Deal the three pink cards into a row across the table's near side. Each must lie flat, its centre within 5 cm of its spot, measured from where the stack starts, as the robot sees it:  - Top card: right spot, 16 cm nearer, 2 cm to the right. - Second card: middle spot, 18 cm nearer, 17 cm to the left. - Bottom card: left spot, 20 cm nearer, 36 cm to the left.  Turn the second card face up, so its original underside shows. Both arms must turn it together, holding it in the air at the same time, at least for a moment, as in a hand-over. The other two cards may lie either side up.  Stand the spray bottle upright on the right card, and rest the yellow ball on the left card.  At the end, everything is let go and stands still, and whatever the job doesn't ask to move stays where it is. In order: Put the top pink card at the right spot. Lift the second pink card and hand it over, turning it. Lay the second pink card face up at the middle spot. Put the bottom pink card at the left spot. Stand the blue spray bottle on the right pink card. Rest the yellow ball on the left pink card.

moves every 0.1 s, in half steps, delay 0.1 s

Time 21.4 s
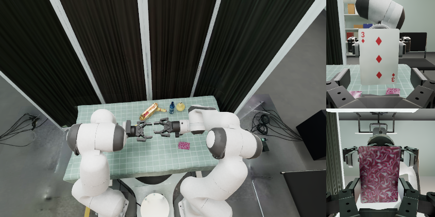C557 R487762381400499493507500400052e569665318 L485770381600500506506500400085e435664323

L510500501
hold
hold
hold
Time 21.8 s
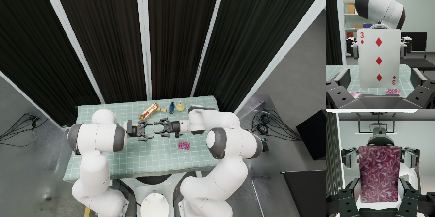C557 R487762381400500493507500400052e569665318 L487770381600500507507500400085e436664323

hold
L502500502
L504500504
L504500504500500500460
L502500502500500500460
L500502502500500500460
L500502500500500500460
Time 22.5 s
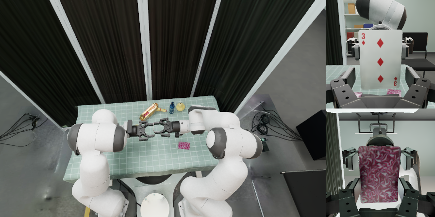C557 R487762381400500493507500400052e569665318 L487770382600500507507500400066e436664323

L500502500500500500460
L502502500500500500460
L502502500500500500460
L502502500500500500460
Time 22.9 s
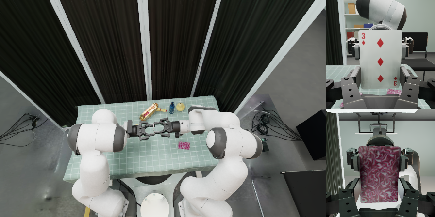C557 R487762382400500494506500400052e569665318 L487770382600500507507500400053e436664323

hold
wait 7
R500498500500498500518
R500498500500500500518
R500498500500500500518
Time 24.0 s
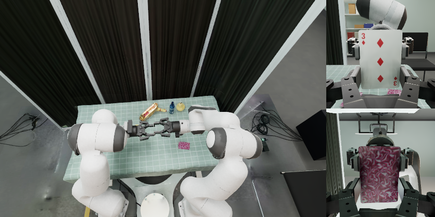C557 R487762382400500493507500400055e569665318 L488770382600500507507500400053e436664323

R502500500500500500512
R518504503500500498500 L494496502
R534504504500500496500 L496496502
R557510512499502488500 L498500498500500504490
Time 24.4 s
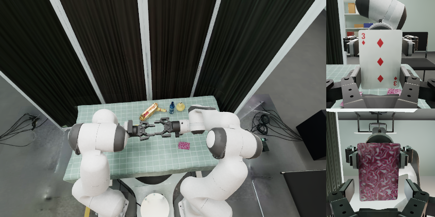C557 R488762382400500493507500400070e569665317 L488770382600501507507500400053e436664323

R571512517499502480500 L498502496499500508490
R555510514499502482500 L498502494499500510490
R551510518500502478500 L497506492499500518490
R557520520498502472500 L495516492496500526490
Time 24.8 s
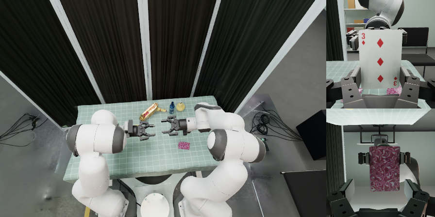C557 R499763385401511494506499400070e569663314 L487771382600506507507500400053e436662320

R559516522500502472500 L497510492496500524490
R555512522500502474500 L499508490498500524490
R559524520498502470500 L495518490498500528490
R557518522500502474500 L497514490498500526490
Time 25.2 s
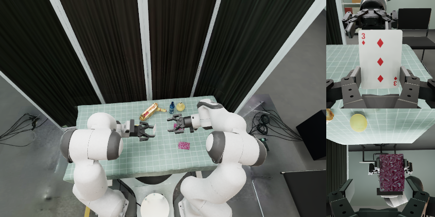C557 R510767389405530496504498400070e567660311 L486775380597525507507500400053e434658313

R554516524500502472500 L497512490496500526490
R556530524498504466500 L493522487496500534490
R541522519498504472500 L497512492498500524490
R523526516500502474500 L501508490498500524490
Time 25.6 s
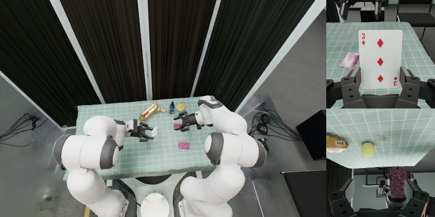C557 R521771394413549497501497400070e565659309 L486779379589544507507500400053e432654305

R521548520498502466500 L491522487496500532490
R520562528499504458500 L495530484497500542490
R512558527499504460500 L505524482497500540490
R516562525499504458500 L503542480497500540490
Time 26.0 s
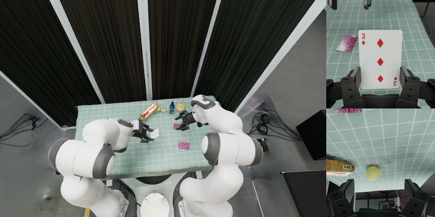C557 R524780398427568498499496400070e562659310 L485783377577564506507500400053e431652299

R518562525499504458500 L507546480497500540490
R518560525499504458500 L510550479495500540490
R518560527501506458500 L508552476495500540490
R518560527499504458500 L509550481497500540490
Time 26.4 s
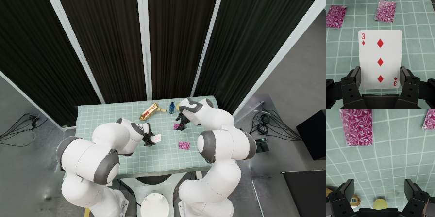C557 R526793403450586499495496400070e559661315 L487793372555583504507500400053e437653299

R518560529499504458500 L509548483497500540490
R520558530499504458500 L511548481497500542490
R520556532501504458500 L507548480497498542490
R516552525501504462500 L507544482497498538490
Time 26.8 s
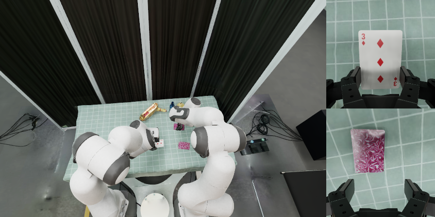C557 R529805408477597499492498400070e553666323 L489803368529596502507500400053e446656301

R516544525500504468500 L505540484498500534490
R517530519502504478500 L500528494498500526490
R513522515501502486500 L502522496499498518490
R509518509501502492500 L502520494499498514490
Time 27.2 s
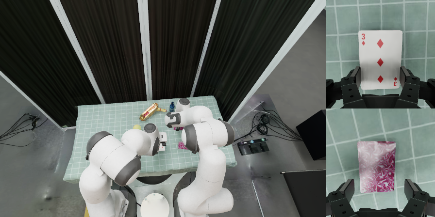C557 R530814412496600499490499401070e546671329 L490811365508600500507500400053e455659302

R508518507500502494500 L500520496499500512490
R508514507 L500516496499500510490
R506508506 L500512500
R506506504 L498512502
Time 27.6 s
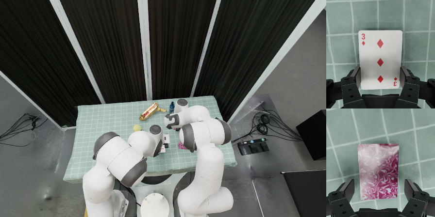C557 R531817412499600499489499401070e544673331 L491815364501600500507500400053e461662303

R506506504 L498514500
R506504504 L500512500
R504500506 L500508502
R504498504 L500504502
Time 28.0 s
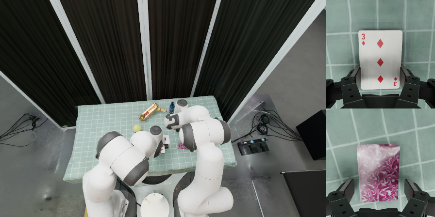C557 R531818412499600499489499401070e544674332 L490817363500600500507500400053e462663304

R506498504
R506498502
R506498502
R504498502
R504498502
R504498502
R504498502
hold
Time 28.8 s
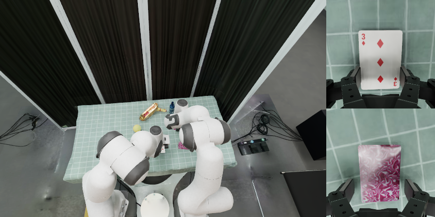C557 R531818413499600499489499401070e544674332 L490818364501600500507500400053e462663304

hold
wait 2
R502500500500500498472 L500498500500500502533
R502500500500500498472 L500498500500500502533
R500500500500500498475 L500498500500500502533
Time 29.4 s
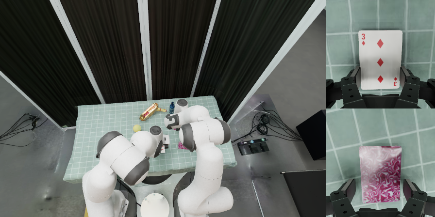C557 R531818413500600500489500401062e544674332 L490818364500600500507500400057e462663304

R500500500500500500485 L500500500500500500524
R500504498500500500490 L500486500500500500515
R502502500500500500490 L500474500500500500506
R500496500500500500465 L496446498
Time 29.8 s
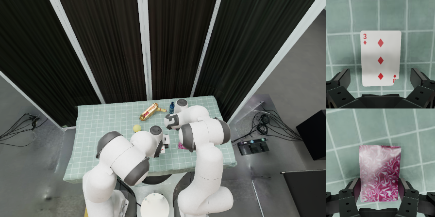C557 R531818413500600500489500401052e544674331 L490816364500600500507500400085e461662303

R500490500500500500465 L490434497
R500490500500500500465 L490444497
R500474498 L478444496
R500462496 L470438494
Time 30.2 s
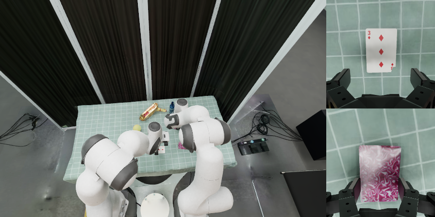C557 R531816413500600500489500401052e544672330 L489805364501600500507500400085e450656298

R498460496 L470438494
R498472496 L476456496
R498494498 L488488497
hold
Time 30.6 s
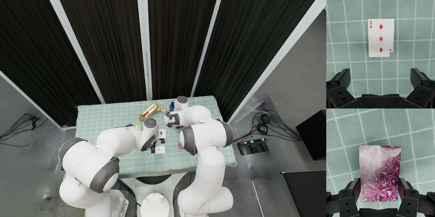C557 R531809413501600500489500401052e544669327 L484795364501600500507500400085e437652295

hold
hold
hold
R485500491 L488496501
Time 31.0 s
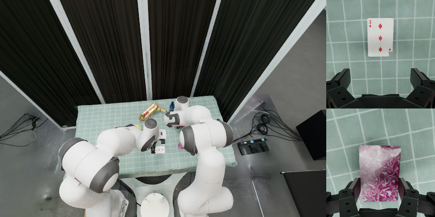C557 R531809413501600500489500401052e544669327 L484795363500600500507500400085e436652295

R471500482 L476494500
R450498466 L458490501
R443498462 L446488500
R441498460 L444486502
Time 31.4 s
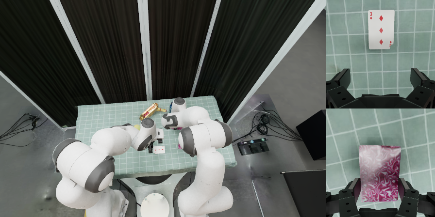C557 R524809408500600500489500401052e542668325 L479794364500600500507500400085e432651294

R443500462 L440484502
R445500462 L436484501
R443500462 L430484501
R464498475 L454490501
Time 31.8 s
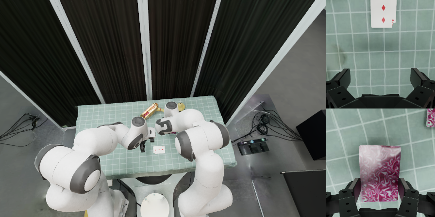C557 R512809400500600500489500401052e538666321 L466791364500600500507500400085e421650291

R464498475 L456490501
R458498471 L448488500
R437500457 L428482503
R456500471 L450486500
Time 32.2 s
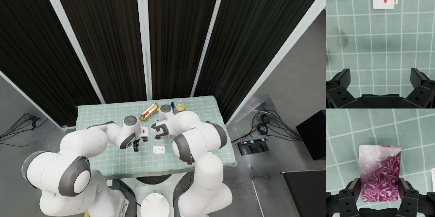C557 R503809394500600500489500401052e535665319 L455788364500600500507500400085e413650287

R466500477 L458490501
R460500473 L452490505
R437498459 L429484509
R454498469 L449486506
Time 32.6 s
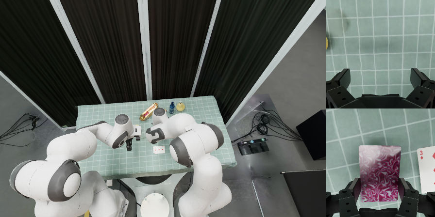C557 R493809388500600500489500401052e532664317 L444786365500600500507500400085e406651282

R468498478 L463492511
R462500473 L462492523
R437500459 L441488534
R454500471 L456490523
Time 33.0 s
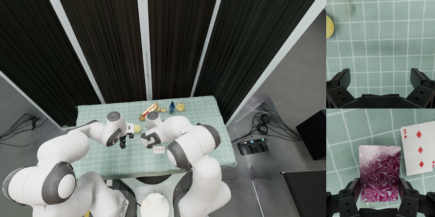C557 R483808381500600500489500401052e528663315 L435783369500600500507500400085e403652279

R466500477 L470494528
R462500475 L469492542
R437500457 L454488557
R454500471 L469492536
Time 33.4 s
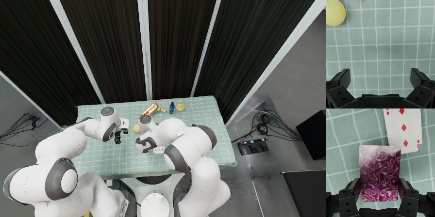C557 R473808375500600500489500401052e525663313 L427781376500600500507500400085e404652281

R465500479 L476494532
R460500477 L469494544
R435500459 L453490561
R454500471 L473494540
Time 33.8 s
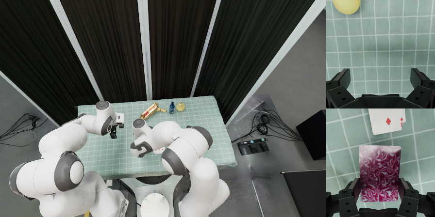C557 R464808368500600500489500401052e522664311 L419780384500600500507500400085e408651286

R463504481 L482496531
R459508479 L475494534
R440510464 L465490544
R462504475 L482496527
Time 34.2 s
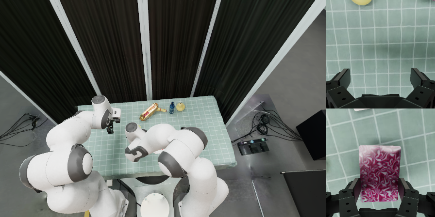C557 R454809362500600500489500401052e518665310 L414778392500600500507500400085e413651292

R480512493 L495500514
R484520497 L493500510
R473524484 L489496515
R475518486 L493498514
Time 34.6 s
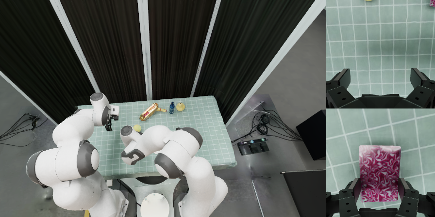C557 R449811358500600500489500401052e514666310 L411778395500600500507500400085e418651295

R488508497 L497500508
R494512502
R494516500
R494518498
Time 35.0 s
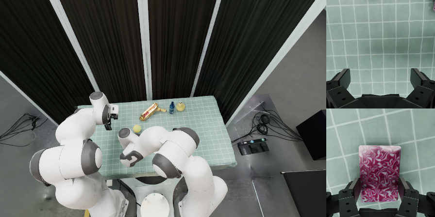C557 R446814357500600500489500401052e512668311 L411777396500600500507500400085e419651296

R494516500
R496510502
R496508502
R498508502
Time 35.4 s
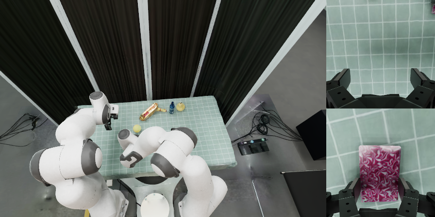C557 R445816356500600500489500401052e511670312 L411777396500600500507500400085e420651297

R500508502500500500518
R500506502500500500518
R498502504502500500518
R498502502502498500511
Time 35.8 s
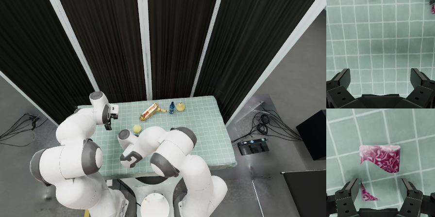C557 R445817356500600499489499401063e510670312 L411777396500600500507500400085e420651297

hold
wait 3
R502488504
R504474504
R517456519
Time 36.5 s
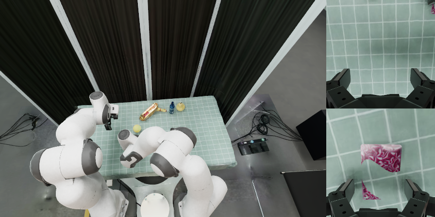C557 R445816357500600500490500401070e511670312 L411777396500600500507500400085e420651297

R532448532
R528462530
R530472530
R532478532
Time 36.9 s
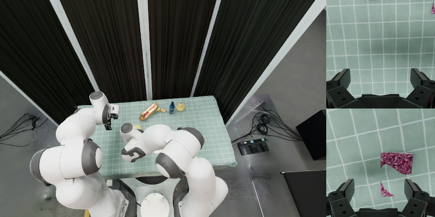C557 R450807363500600501489501401070e516665310 L411777396500600500507500400085e420651297

R545470549
R532478534
R524482526
R526480530
